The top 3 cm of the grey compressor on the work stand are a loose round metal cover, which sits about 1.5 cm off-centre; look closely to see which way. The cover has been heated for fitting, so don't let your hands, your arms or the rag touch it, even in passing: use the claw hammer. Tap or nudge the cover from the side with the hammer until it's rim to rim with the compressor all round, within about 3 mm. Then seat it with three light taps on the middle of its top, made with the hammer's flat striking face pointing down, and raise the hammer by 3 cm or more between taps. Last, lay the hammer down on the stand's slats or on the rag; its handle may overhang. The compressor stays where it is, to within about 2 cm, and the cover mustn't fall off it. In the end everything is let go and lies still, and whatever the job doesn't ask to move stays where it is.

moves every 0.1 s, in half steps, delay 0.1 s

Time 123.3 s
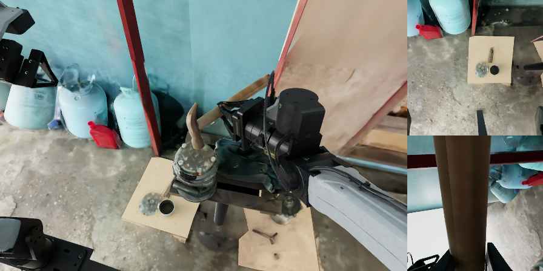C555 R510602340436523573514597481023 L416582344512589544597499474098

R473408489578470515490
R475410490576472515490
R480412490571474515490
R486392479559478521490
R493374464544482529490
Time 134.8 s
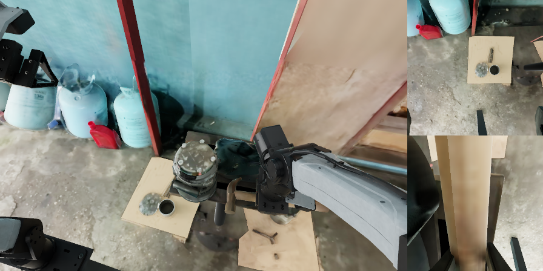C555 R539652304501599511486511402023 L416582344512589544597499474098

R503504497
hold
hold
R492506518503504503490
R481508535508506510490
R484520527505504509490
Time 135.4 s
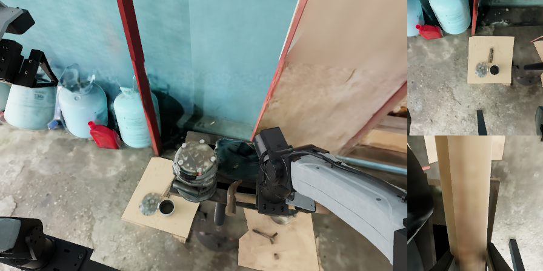C555 R539653303502599510486510401023 L416582344512589544597499474098

R487524517505504507490
R492526501500502506490
R495530487493502505490
R496524484493502505519
R496522482491504505519
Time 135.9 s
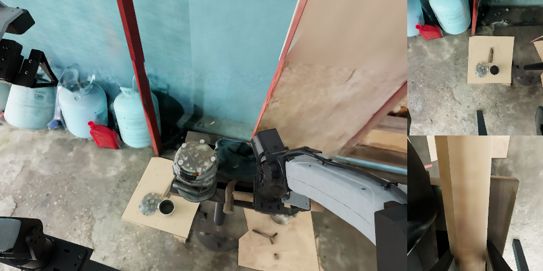C555 R539657306501599512486512402024 L416582344512589544597499474098

R496522482491504503517
R495522474487502505500
R494522472487502505500
R495522474487502505500
R494492466484502504500
R492460460484502504500
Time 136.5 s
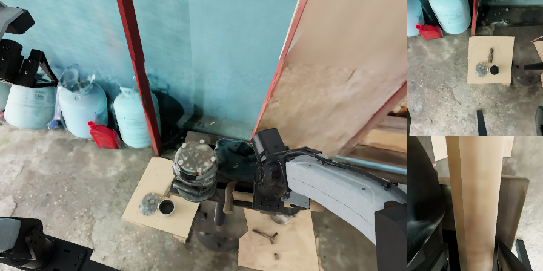C555 R539657307501599514486514402040 L416582344512589544597499474098

R493430456482502504500
R493404462489502504500
R494388460489502504500
R495386451486502503500
R495388457488502502500
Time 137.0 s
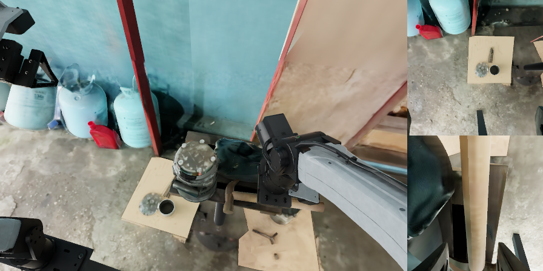C555 R539642305500599513486513402041 L416582344512589544597499474098

R494390466492502503500
R495430468491502503500
R496466465488504502500
R498496465485504501500
R495502470488502502500
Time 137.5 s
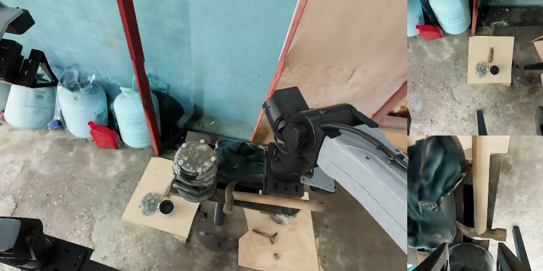C555 R538625305500599515486515402041 L416582344512589544597499474098

R494500479491502503500
R493500481492502503500
R493500481492502503500
R492500484493502505500
R492500484493502505500
R492500484493502505500
R492500484493502505500
R492500484493502505500
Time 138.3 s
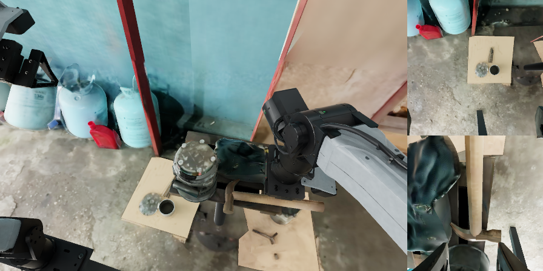C555 R538626303500599512485512402041 L416582344512589544597499474098

R493500486494502502500
R494500489
R498498494
hold
hold
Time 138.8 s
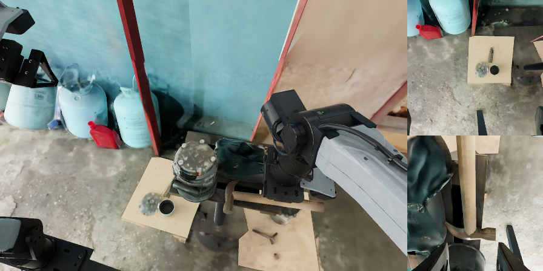C555 R538626301499600510485510402041 L416582344512589544597499474098

hold
hold
hold
hold
hold
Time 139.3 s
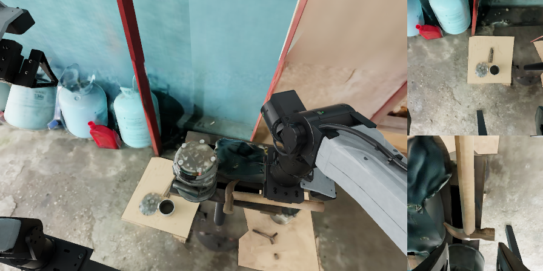C555 R538626301499600509485509402041 L416582344512589544597499474098

hold
hold
hold
hold
hold
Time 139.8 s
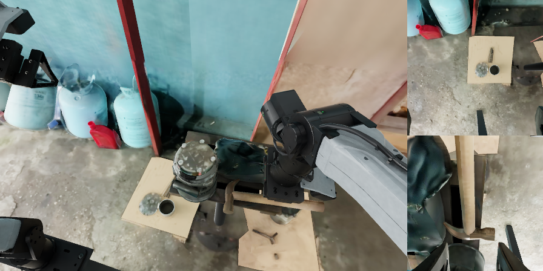C555 R538626301499600509484509402041 L416582344512589544597499474098

hold
hold
hold
hold
hold
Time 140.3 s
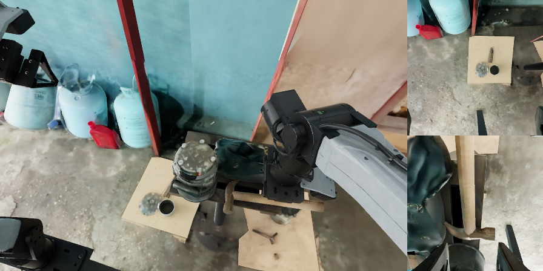C555 R538626301499600510484509402041 L416582344512589544597499474098

done
